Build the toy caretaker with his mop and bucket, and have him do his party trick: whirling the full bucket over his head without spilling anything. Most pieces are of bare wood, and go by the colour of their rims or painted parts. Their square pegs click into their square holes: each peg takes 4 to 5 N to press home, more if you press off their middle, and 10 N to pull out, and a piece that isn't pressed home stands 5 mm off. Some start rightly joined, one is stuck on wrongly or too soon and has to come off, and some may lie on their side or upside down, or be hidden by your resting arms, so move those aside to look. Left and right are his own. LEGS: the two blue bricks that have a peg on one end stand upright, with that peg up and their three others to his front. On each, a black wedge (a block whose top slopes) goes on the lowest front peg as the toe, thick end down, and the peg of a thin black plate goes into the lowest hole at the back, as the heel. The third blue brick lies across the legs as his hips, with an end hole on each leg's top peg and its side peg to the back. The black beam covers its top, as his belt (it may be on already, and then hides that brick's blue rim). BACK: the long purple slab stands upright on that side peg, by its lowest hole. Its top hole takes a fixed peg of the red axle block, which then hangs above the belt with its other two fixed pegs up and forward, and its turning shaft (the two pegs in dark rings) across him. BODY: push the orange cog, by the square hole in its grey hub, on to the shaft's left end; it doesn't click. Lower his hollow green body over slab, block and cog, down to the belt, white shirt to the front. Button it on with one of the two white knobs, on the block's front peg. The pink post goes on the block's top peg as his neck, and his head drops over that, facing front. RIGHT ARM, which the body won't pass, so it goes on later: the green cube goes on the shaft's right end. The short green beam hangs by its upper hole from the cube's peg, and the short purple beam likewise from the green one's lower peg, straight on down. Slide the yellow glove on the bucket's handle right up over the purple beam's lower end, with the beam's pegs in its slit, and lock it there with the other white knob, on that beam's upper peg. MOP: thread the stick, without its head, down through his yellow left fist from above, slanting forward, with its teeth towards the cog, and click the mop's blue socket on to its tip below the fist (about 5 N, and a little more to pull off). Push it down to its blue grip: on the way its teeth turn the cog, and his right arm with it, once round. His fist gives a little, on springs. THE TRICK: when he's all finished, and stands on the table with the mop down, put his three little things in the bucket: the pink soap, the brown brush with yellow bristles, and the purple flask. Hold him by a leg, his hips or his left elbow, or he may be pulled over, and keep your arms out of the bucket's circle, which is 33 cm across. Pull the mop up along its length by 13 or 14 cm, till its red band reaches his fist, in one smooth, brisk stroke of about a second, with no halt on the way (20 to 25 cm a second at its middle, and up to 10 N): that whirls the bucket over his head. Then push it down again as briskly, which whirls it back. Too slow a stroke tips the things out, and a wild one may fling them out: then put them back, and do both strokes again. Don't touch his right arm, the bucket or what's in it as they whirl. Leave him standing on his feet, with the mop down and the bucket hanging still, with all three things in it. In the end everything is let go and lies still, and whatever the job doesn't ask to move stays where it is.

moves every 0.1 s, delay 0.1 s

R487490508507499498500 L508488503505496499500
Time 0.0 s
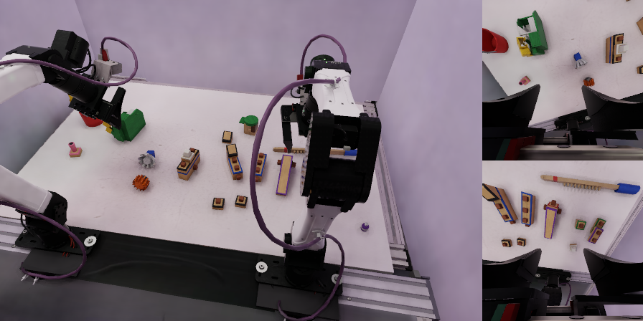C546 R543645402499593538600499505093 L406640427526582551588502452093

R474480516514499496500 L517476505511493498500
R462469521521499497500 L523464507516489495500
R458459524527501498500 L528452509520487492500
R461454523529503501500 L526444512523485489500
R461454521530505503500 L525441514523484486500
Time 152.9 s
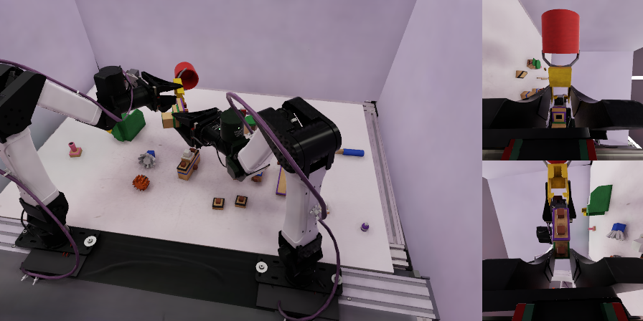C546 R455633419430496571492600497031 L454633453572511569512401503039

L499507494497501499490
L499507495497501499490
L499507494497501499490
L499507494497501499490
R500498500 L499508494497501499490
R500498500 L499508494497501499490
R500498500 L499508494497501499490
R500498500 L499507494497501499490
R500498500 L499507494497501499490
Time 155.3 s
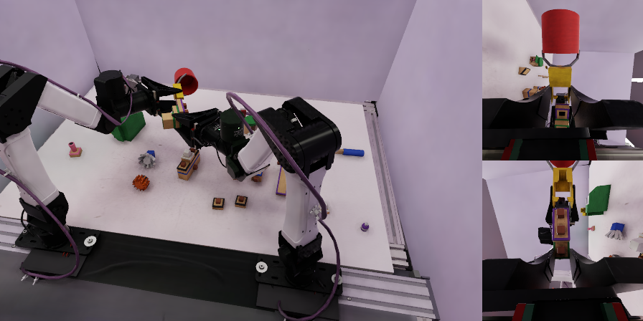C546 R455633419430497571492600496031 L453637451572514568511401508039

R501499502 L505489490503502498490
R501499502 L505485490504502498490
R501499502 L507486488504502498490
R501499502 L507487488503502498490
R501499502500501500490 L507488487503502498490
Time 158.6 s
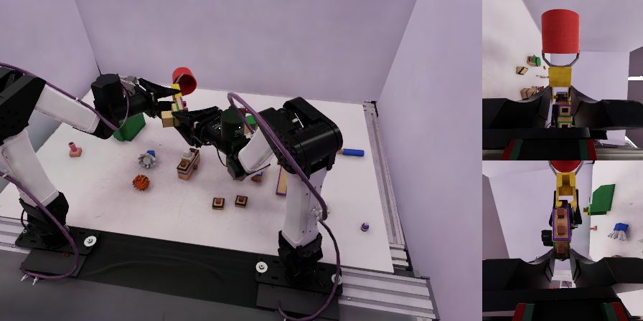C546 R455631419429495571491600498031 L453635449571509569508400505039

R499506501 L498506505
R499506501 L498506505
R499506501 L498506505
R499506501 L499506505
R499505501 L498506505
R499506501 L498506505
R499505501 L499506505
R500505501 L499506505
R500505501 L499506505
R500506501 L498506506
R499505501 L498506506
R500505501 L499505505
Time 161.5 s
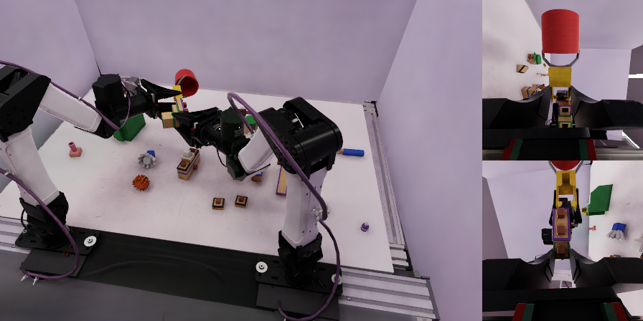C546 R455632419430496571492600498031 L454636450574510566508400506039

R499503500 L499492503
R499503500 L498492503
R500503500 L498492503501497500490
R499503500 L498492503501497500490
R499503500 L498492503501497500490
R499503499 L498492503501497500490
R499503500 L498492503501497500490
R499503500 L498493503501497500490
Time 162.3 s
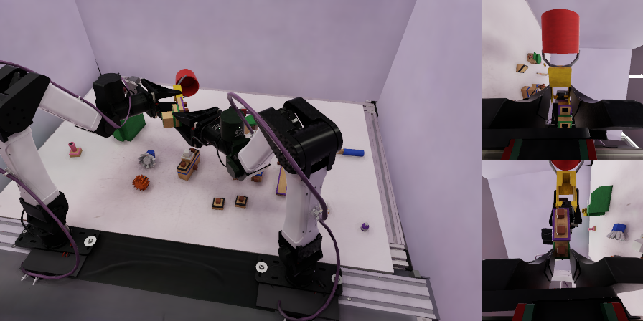C546 R456632419430496571492600498031 L454636450575510566508401506039

R499503500 L498493503501497500490
R499504500 L498494503501497500490
R499505500 L499495504
R499505500 L499495504
R500505500 L499495504
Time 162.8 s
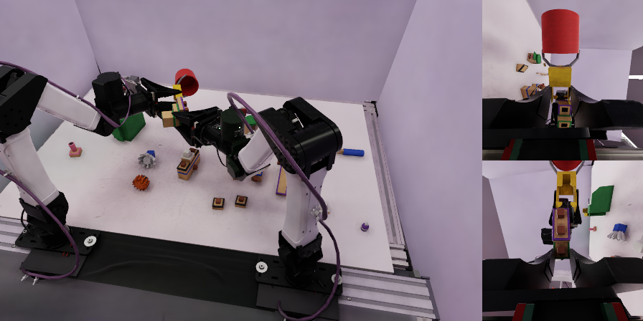C546 R456632419430495571491600498031 L454636450574511566509401507039

R500504500 L499494503502498499490
R500504500 L499494503502498499490
R500504500 L499494503502498499490
R500504500 L499494503502498499490
R500504500 L499494503502498499490
R499504499 L499494503502498499490
R499503499 L499494503
R499503499 L499495502
R499502498 L500496502
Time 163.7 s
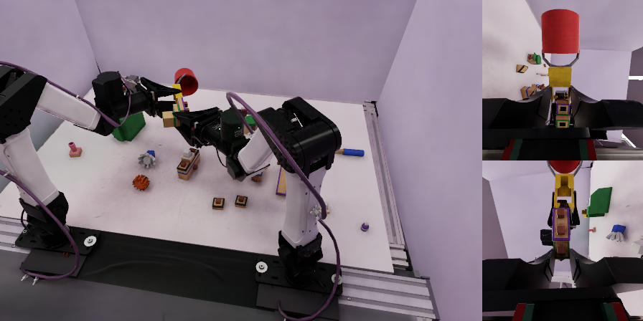C546 R456632420431495572491600498031 L453635450574511567509401507039

R499502498 L500498501
R499502498
R499502498
R499502498 L501497503501500500490
R499501498 L503496505502500500490
R499501498 L504494507502501501490
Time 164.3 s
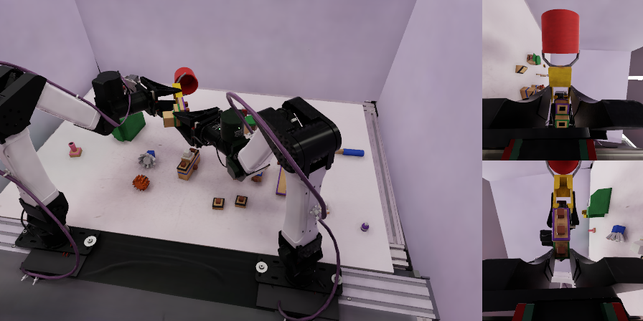C546 R456632420431495572491600498031 L454634451573510567508401506039

R499501498 L504498507
R498501498 L502504505
R498501498 L501512502498501503490
R498501498 L500516501497501503490
R499501498 L500516501497501503490
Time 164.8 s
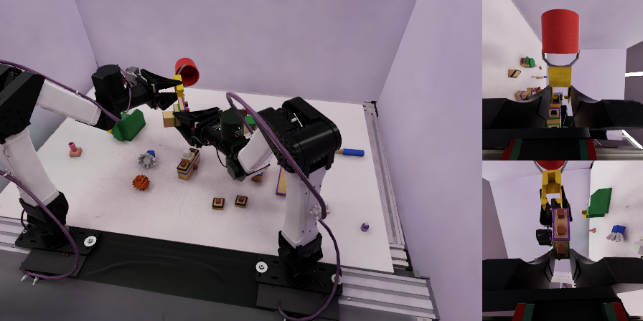C546 R456632420431496572491600498031 L455629452574506567507400501039

R498501498 L500516501496501503490
R498501498 L500516501496501503490
R498501498 L500516501496501503490
R498501498 L500516501496501503490
R498501498 L500516501496501503490
R499501498 L500516501497500503490
L500514501497500502490
L500511501498500502490
L499507501
L499507501
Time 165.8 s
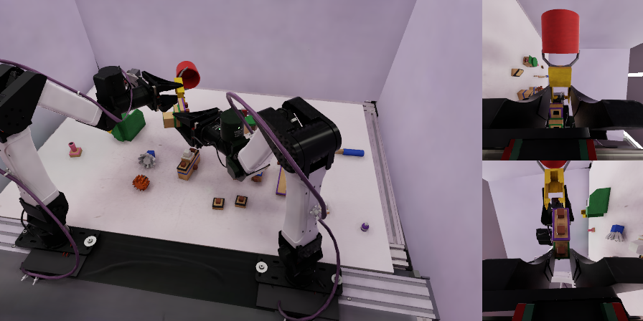C546 R456633420431496572492600497031 L455631452574508567509400503039

L499506501
L499506501
L499506501
L499506501
L499506501
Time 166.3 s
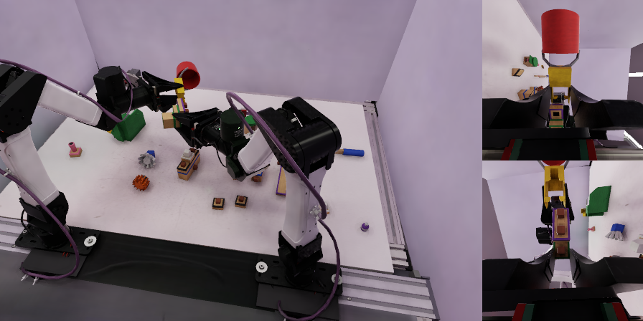C546 R456633420430496571492600497031 L455632452574509566509400503039

L499506501
L499505501
L500504500
L500502500
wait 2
L498504499499498500490
L496507498498497501490
L495508498498497501490
L495508498498497501490
L496508497498497501490
L496508497498497501490
L496508497498498501490
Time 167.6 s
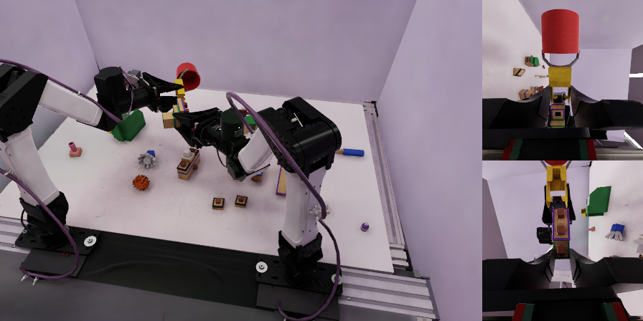C546 R456633420430496572492600497031 L455633452574509567510401503039

L496508497
L496508497
L496508497
L496508497
L496508497498498501490
L497507497
L497503498
L498500499
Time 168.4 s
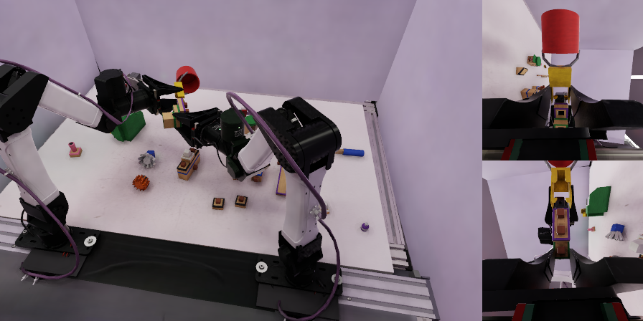C546 R456633420430496572492600497031 L455635452573511567510401505039

L498499499
L498499499
L498499499
L498499499
L498499499
L498499499
L499498499
L499497499
L500496499
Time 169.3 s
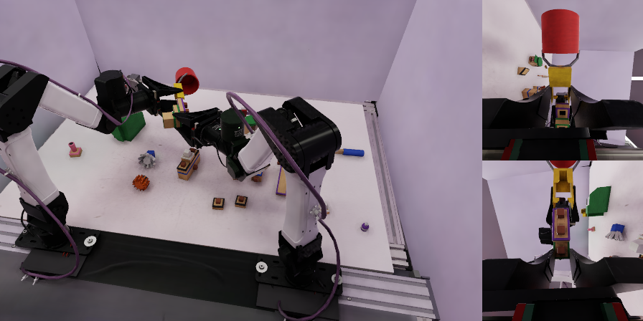C546 R456633420430496572492600497031 L454636452573512568511401506039

L500496499
L500496499
L500496499
L500496499
L500496499
L500498499
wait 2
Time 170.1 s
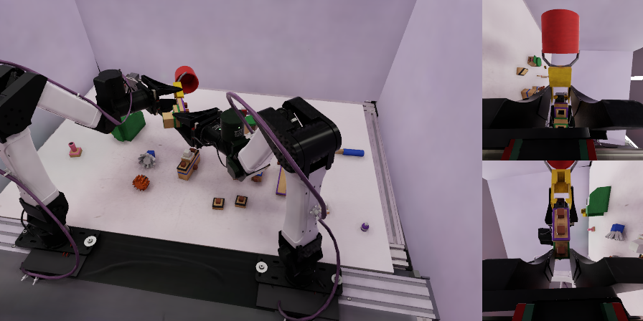C546 R456633420430496572492600497031 L454635451573511568510401505039

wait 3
L501498499
L502497497501501499490
R501500501 L504497493
R501500502500501500490 L506498490501502499490
R502500502 L506498491
R501500502 L506496492501502499490
R501500502 L506496490501503499490
R501500502 L507496490501504499490
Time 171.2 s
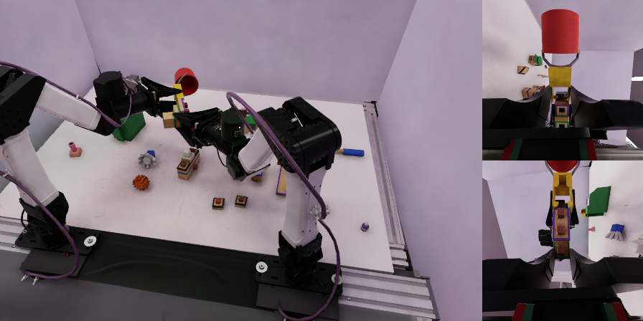C546 R456633420430496572492600497031 L454635450572512568511401506039

R501500502 L508497488501504499490
R501499502500501500490 L507498489501504499490
R501499502 L506499489500503499490
R501499502 L505498491500503499490
R501498502 L505497494501503499490
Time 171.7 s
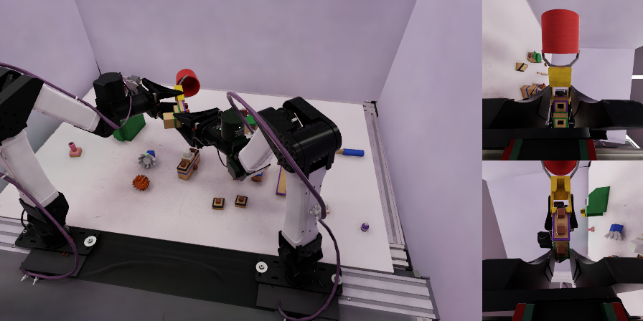C546 R456633420430497572492600496031 L456635447574512567511401506039

R501498502 L504497497
R501498502 L503498497
R501498502 L503498497
R501498502 L503498497
R501498502 L503497497
R501498502 L503498497
R501498502 L503498497
R500498502 L503498497
R501498502 L503497497
R501499501 L503498497
L503498498
L503499498
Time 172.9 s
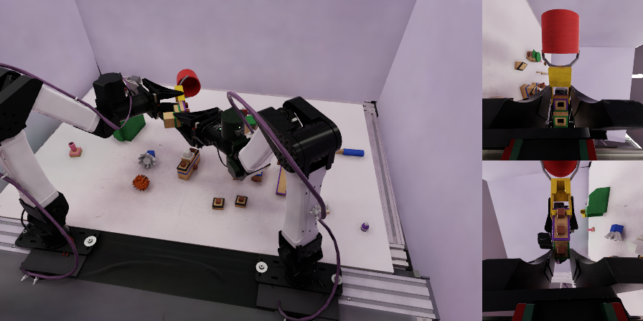C546 R456633420430497572492600497031 L456635446574511566511401505039

L503499498
L503499498
L503499498
L503499498
L502499498
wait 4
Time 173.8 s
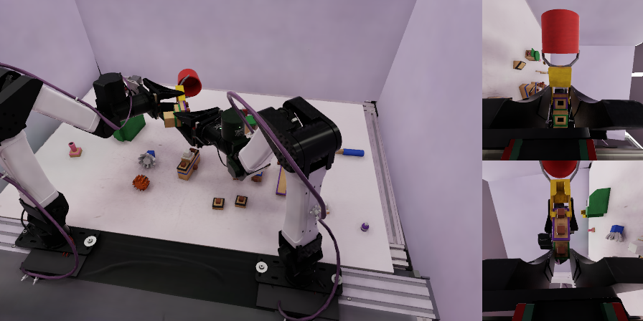C546 R456633420431496572492600497031 L456634446575510565510401504039

hold
L501501496
R499501499 L502501491499499500490
L502501486
L502500484498497500490
R498500498 L500500485499497500490
R498500498 L499500489499496500490
R498500498 L498500493498495500490
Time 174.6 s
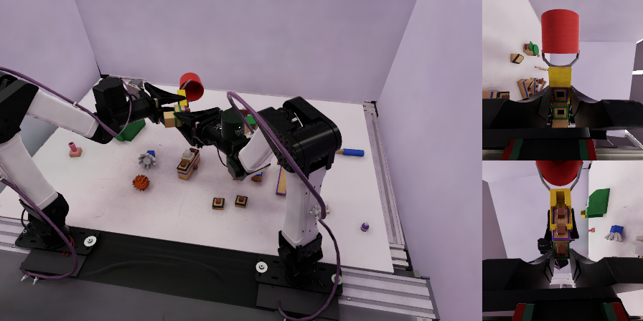C546 R456633420431497572492600497031 L458634439576510565510401504039

R499500498 L498500493498496500490
R499500498 L499500492498497500490
R499500498 L498500493498497500490
R499500498 L499500493498497501490
L499501494
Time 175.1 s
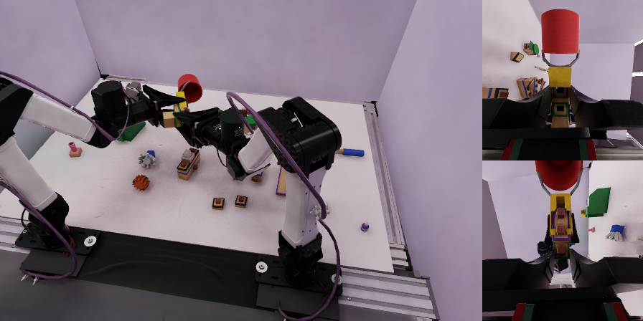C546 R456633420431496572492600497031 L458634437573510567510401504039

L500501495
L500502496
L500502497
L499502497
R500502499 L499502498
R500502499 L499502498
R500502499 L499503498
R500502499 L499502498
L499503498
R500502499 L499503498
L499502498
L499502498
L499502498
L499502498
L499502498
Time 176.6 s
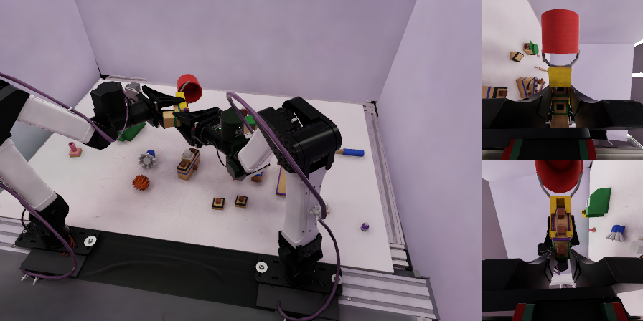C546 R456632420431496572492600497031 L458634436573510568510401504039

L499503499
R500502499 L499503499
R501502500 L500503500
R501502500 L500503500
R501502500 L500503500
L500503500
L500503500
L500502500
L500502500
L500502496499501500490
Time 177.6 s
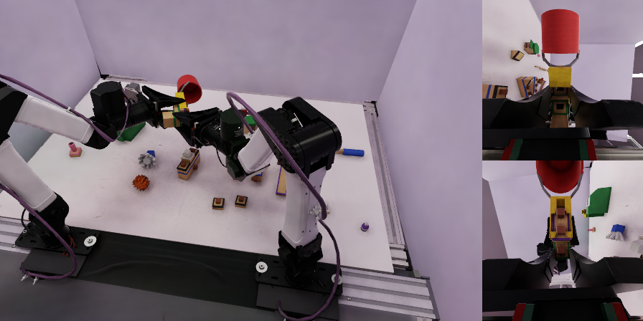C546 R456633420431496572492600497031 L458634436573511568510401505039

R501501501 L501502492499503500490
R501501502 L502502489499503501490
R502501502 L503501490500504501490
R502501503 L504501488500505501490
R503501505 L505502486500506501490
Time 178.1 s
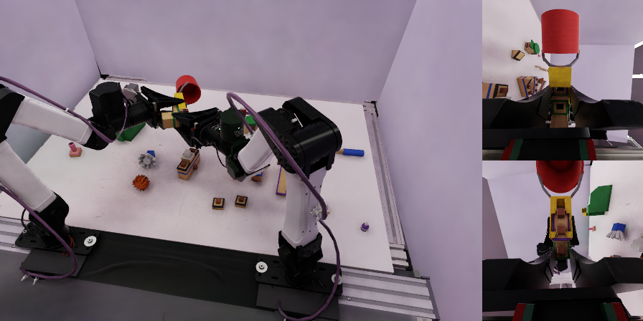C546 R455632419430496571492600497031 L457634435572511568510401505039

R504502505 L506502483500507501490
R504502506 L507502482500508502490
R505502507500503500490 L508503483500508502490
R505502508500504500490 L509503484500508502490
R505502508499504500490 L509503485500508501490
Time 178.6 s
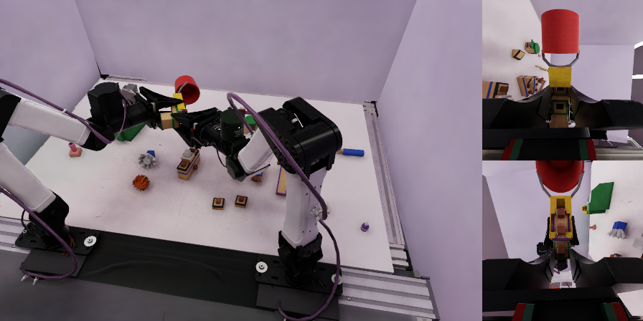C546 R455632418429496570492600498031 L457633434572511569511401505039

R505502508499504500490 L509503485500508501490
R506503508499504500490 L509503485500508501490
R506502509499504500490 L509503485500508501490
R505502509500504500490 L509503485500508501490
R505502509500504500490 L509502485500508501490
R505502509500504500490 L509502486500508501490
R505502509500504500490 L508502486500508501490
R505502509500504500490 L507502488500508501490
R505502508500504500490 L507502488500507501490
R505502507500503500490 L506502489500507501490
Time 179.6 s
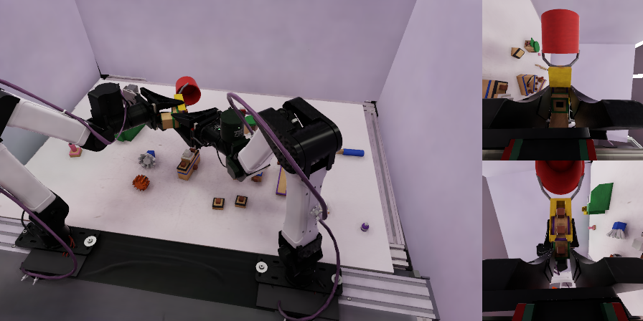C546 R455632419429496570492600497031 L458634433572511568511401505039

R505502507500503500490 L506502489500507501490
R505502507500503500490 L506502489500507501490
R504502507500503500490 L506503489500507501490
R504502507500503500490 L506503489500507501490
R504502507500503500490 L506502489500507501490
R504502507500503500490 L506502489500507501490
R504502507500503500490 L506503489500507501490
R504502507500503500490 L507502488500507500490
R504502507499503500490 L508502487500506500490
R504502506499503500490 L508502487499506500490
R504501506499503500490 L508502488500506500490
R504501506499503500490 L507502489500506500490
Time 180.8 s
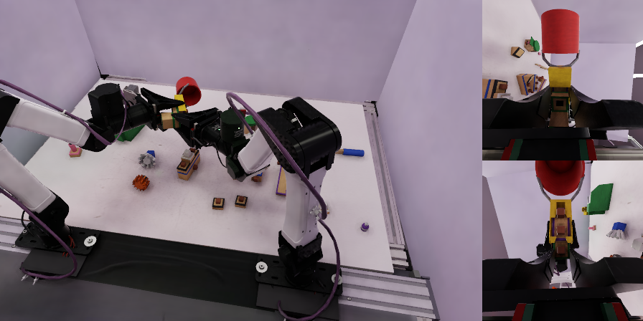C546 R455632419429496571491600498031 L458634432573512568511401505039

R503501506 L506502490500506500490
R503501505 L506502491500505500490
R503501505 L506502491500505500490
R503501506 L506502491500505500490
R503501506 L505502491500505500490
R503501505 L506502490499506499490
R503501506 L506502490499506499490
R503501506 L506502490499506499490
R503501506 L506502490499506499490
R503501506 L506502490499506499490
R503501505 L506502490499506499490
R503501506 L506502490499506499490
R503501506 L506502490499506499490
R503501506 L506502490499506499490
R503501506 L506502490499506499490
R502501504499502500490 L504501495500505499490
R501501502499501500490 L502501500500503499490
R499500499500499500490 L504502497499504500490
R496498497501497500490 L505503495499506500490
R496498496501497500490 L506504494499506500490
R495497496501497500490 L507504493499507500490
R498498500500499500490 L507503491499507500490
R501500503500501500490 L507503489499507499490
R500499502 L508503488499507500490
R499498501501499500490 L509504486499507500490
R501495503502501501490 L508507487499507501490
R502492504503502502490 L506510488498507501490
R503488504504502502490 L504512491498506502490
R504485506505503503490 L503515491497506503490
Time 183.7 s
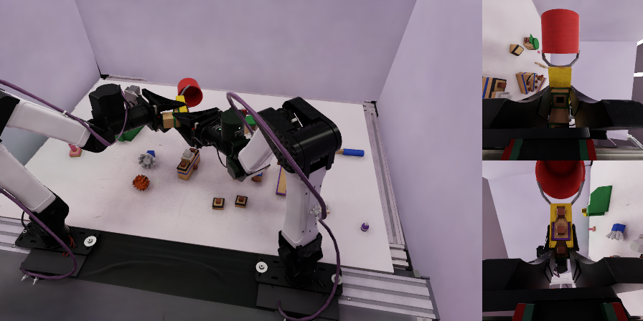C546 R456632419430496571491600498031 L459634431573512567511401505039

R505490507503504502490 L503511492498506502490
R506495508501504501490 L503507493498507501490
R507500509500505500490 L503503493499507500490
R508505511498506499490 L503499494500507499490
R506508509497505498490 L504497494500507498490
R504511507496503498490 L505494493501506497490
R503514505495502497490 L506491493501506497490
R501517503494501496490 L506488492501506496490
R500512502496500497490 L507492491501506497490
R499507501497500498490 L507496491500506498490
R499507501 L507496491500506498490
R498504500499499499490 L507499490500505499490
R498501500 L507501490500505499490
R497498499501499500490 L507503490499505500490
R497498499 L507504490499505500490
R499499501500500500490 L506503490499505500490
R501500503500501500490 L505502491499506500490
R503501505499502500490 L505502492499506499490
R503501505 L505502492499506499490
R502501505 L505502491499506499490
R502501505 L505502491499506499490
R503501505 L505502492499506500490
R502501505 L505502492499506500490
R503501505 L505502491499506499490
R502501505 L505502491499506499490
R502501505 L505502492499506500490
R498501499500499500490 L503501496500503499490
R493500492500495500490 L500501501500501499490
R489500486500492500490 L498500505500499499490
R485499480501488500490 L496500509500496499490
R485499480501488500519 L496500509500496499490
R486499481501489500519 L496500509500496500490
R486499481501489500517 L496500509500496499490
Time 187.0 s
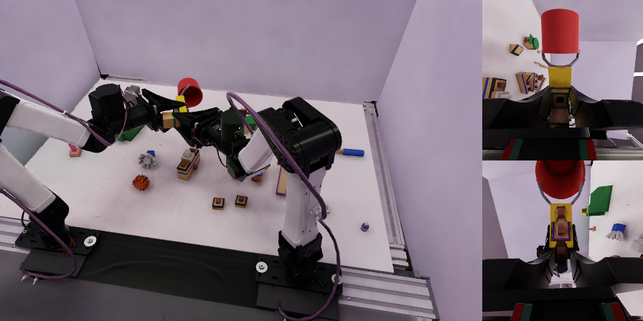C546 R456632419430495571491600498048 L459634431574512566511401505039

R486500482500489500500 L495499511501496499490
R486501481500489499500 L495498511501495499490
R486501481500489499500 L495498512501495499490
R486501481500489499500 L494498513501494499490
R495501474500489499500 L494498513501494499490
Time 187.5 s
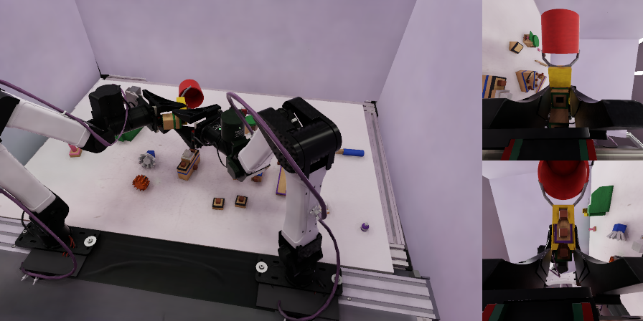C546 R456632419430495571491600498049 L459634430575512565511401505039

R504502466500489499500 L494498513501494499490
R517507468500492496500 L494498513501494499490
R526506474501495493500 L494498513501494499490
R522508494501498487500 L495498512501494499490
R515517508500500481500 L496498511501495499490
R503520507498497483500 L497497509501496499490
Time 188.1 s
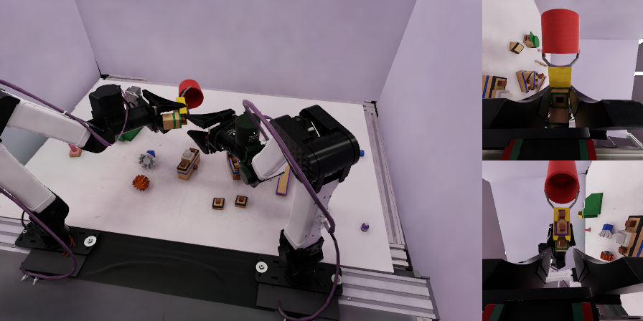C546 R468635417434501575499600499049 L459635431574512566511401506039

R502522513496498480512 L498496508501497499490
R506520517496499479512 L498496507501497499490
R513520522495500475509 L498496507501497499490
R519521522495501474500 L498495507501497499490
R523523518493501472500 L498496507501497499490
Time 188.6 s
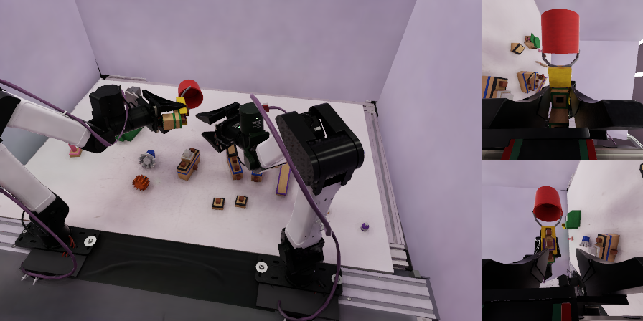C546 R474642427442519579523597493061 L459635431574512566511401506039

R526523514492500472500 L498496507501497499490
R529522509490498472500 L505502505497503502490
R531519505490498472500 L512507503492508505490
R533517499488496473500 L516511501487513507490
R534515494487495473500 L519510498484517508490
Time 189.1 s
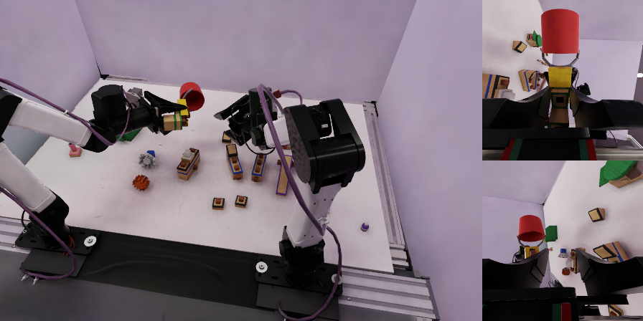C546 R489650436459543580552584482061 L461637431577519562515402511039

R536511488486494474500 L516508494483518508490
R538508484485493474500 L513510490481519508490
R538507477484492476500 L510509486480519507490
R538505472483490477500 L508507484479519507490
R524503474486491483500 L505504488484515505490
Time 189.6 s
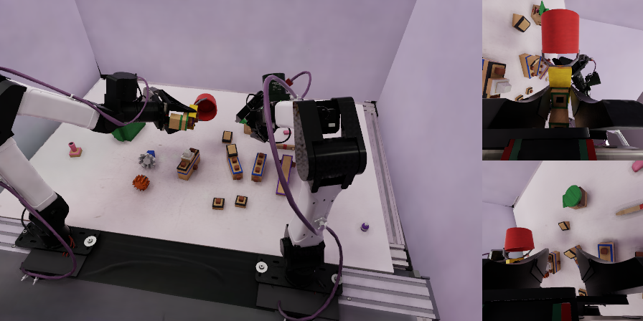C546 R507653435476565572574561470061 L467640427585535539526407527039

R522503470485490485500 L504501486484515504490
R522503468484489485500 L503499485483515503490
R517500472487490489500 L502498488485512502490
R521501471486490488500 L502495487484513501490
R521505468484488488500 L501494485482514500490
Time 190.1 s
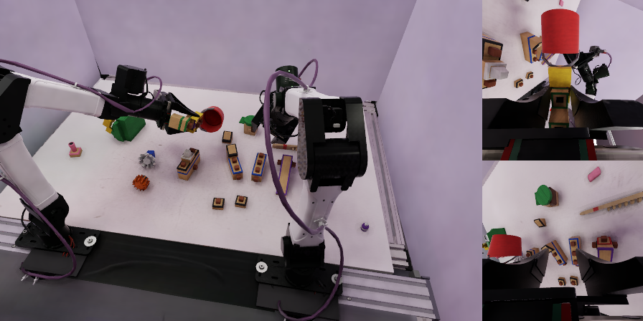C546 R518656429486577562584542466061 L469640423588542521533413537039

R515504471485489491500 L501494488485512500490
R519506470484489491500 L502492487483512500490
R520511467481488491500 L503492483481513499490
R514511470483489493500 L502491487484511499490
R516514467481488493500 L504493484482512498490
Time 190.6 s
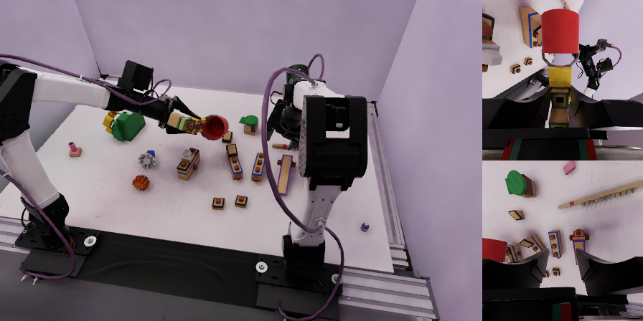C546 R531658421496588547592522468061 L471640418590545500539422549039

R516515464479486493500 L506494482479513498490
R510511471482488495500 L506494485482511498490
R513512468480487496500 L508494484480512498490
R514513465479486496500 L508493481478512498490
R510509470482488498500 L508490483481511498490
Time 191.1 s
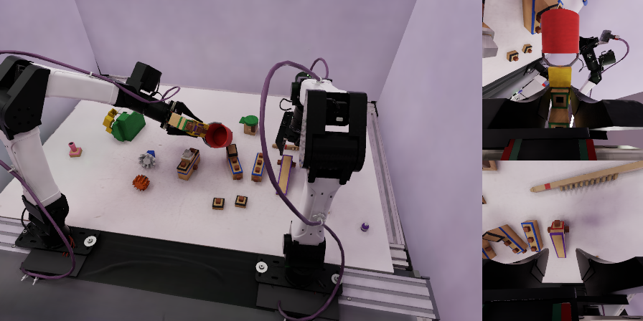C546 R540664412502595530597506475061 L472641414589543484544431557039

R512511466480487498500 L506491486485508498490
R512511463478485499500 L502490490490505499490
R515511459475483500500 L501489494493504498490
R517511456473483500500 L501490495494503499490
R508506464479486502500 L501490496494503498490
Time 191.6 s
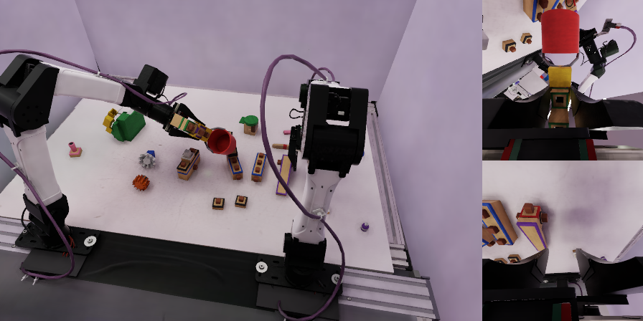C546 R549669402507599509599495486061 L473641411588541476546435561039

R505503466480486503500 L501490497495503499490
R502500469482487505500 L501490497495503498490
R503501468481488505500 L501490497495503499490
R499500473484491506500 L501491497495503498490
R497498476485492506500 L501491497495503499490
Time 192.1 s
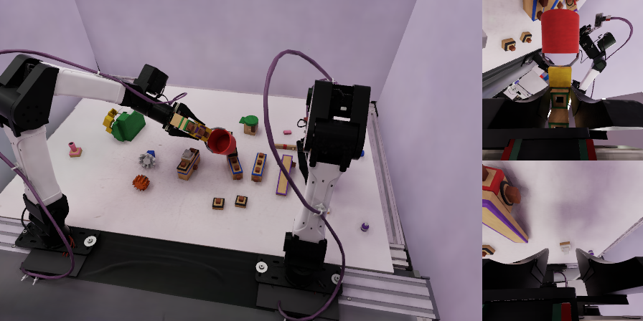C546 R555672394509599493600491499061 L473641411588541476546436561039

R495496478487493507500 L501491497495503498490
R495496479487493507500 L501491497495503498490
R495496479487494507500 L501491497495503498490
R494496480488494507500 L502492497495502498490
R493495481488495507500 L502492497495502499490
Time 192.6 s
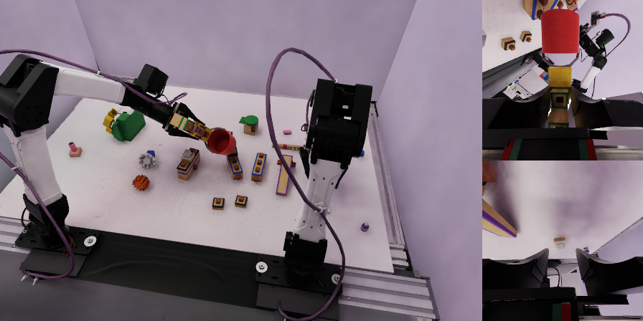C546 R558673390508599485600493506061 L473641411588540475546436561039

R493495481488495507500 L501492497496502499490
R492495483489496506500 L501492497496503498490
R490495485491497506500 L501492497496503498490
R489494487492498506500 L502492497496503498490
R488494488493499506500 L501492497496503498490
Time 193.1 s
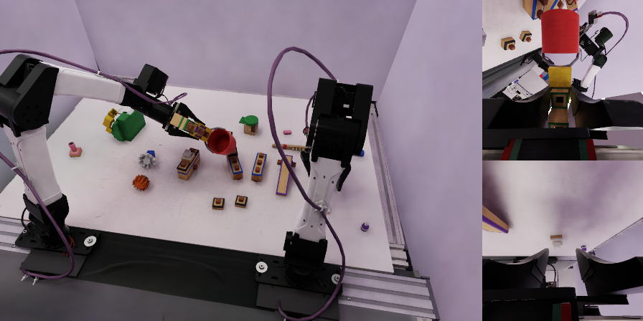C546 R559673388509598481599493510061 L473640411588540475546436562039

R488494489493499507500 L501492497496503498490
R487494489493499507500 L501492497496503498490
R487494489494499507500 L501492497496503498490
R487495489494499507500 L501492497496503498490
R487495489494500507500 L501493498496502499490
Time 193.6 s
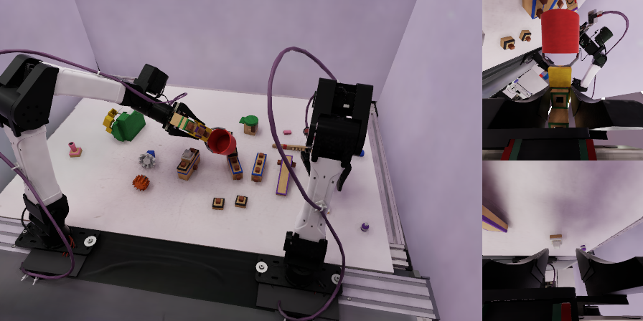C546 R560673388509598481599493511061 L474640411588539474546436562039

R487495489494500506500 L501495498497501500490
R487495489494500506500 L500497498
R487495489494500506500
R487495489494500506500
R486495489494500507500
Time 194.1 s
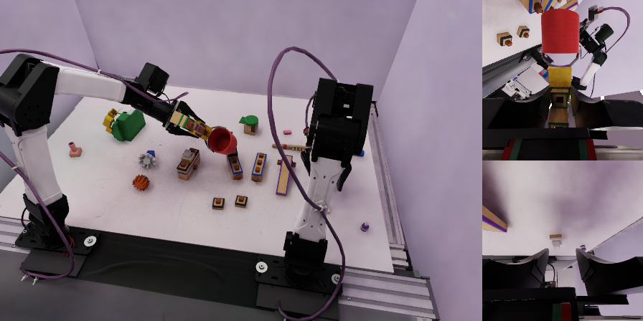C546 R560673388509598481599493511061 L474639411588539473547437562039

R486495490494500507500
R487495490494500506500
R487496492495500506500
R488496492495500506500
R488496493495500506500
